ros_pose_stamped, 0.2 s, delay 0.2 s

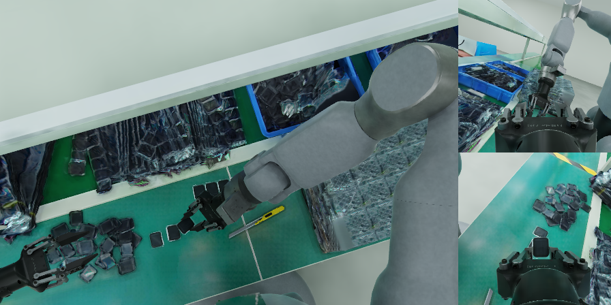R 270 78 97, -8 65 -76, 86 43 28, 28. L 249 261 283, 23 -96 -16, -91 -27 32, 51. Camera 145 5 1157, 25 -5 -97, -21 -98 0
right_pose: {position: {x: 0.2702, y: 0.0785, z: 0.0969}, orientation: {x: -0.452, y: -0.822, z: -0.280, w: 0.205}}
right_gripper: {position: 0.0284}
left_pose: {position: {x: 0.2494, y: 0.2611, z: 0.2828}, orientation: {x: 0.668, y: -0.369, z: 0.436, w: 0.478}}
left_gripper: {position: 0.0511}

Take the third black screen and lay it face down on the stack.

right_pose: {position: {x: 0.2745, y: 0.0786, z: 0.0732}, orientation: {x: -0.494, y: -0.817, z: -0.223, w: 0.196}}
right_gripper: {position: 0.0183}
left_pose: {position: {x: 0.2495, y: 0.2611, z: 0.2829}, orientation: {x: 0.668, y: -0.369, z: 0.436, w: 0.477}}
left_gripper: {position: 0.0517}
